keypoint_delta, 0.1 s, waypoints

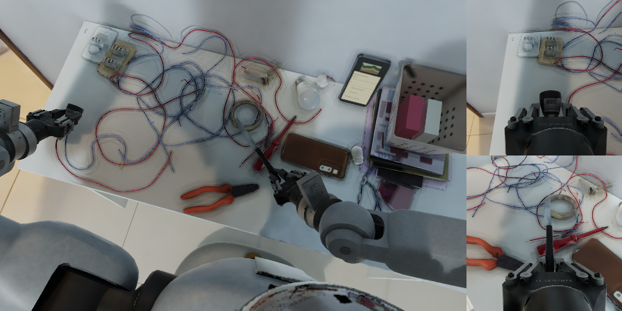R 96 912 227, -34 76 55, 85 0 53, 15. L -405 901 377, 21 76 61, 94 0 -33, 37. Camera 971, 0 96 28, 100 0 0

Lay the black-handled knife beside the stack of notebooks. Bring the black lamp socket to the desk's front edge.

R533501455517501509492502492 L499500467441500523509500491
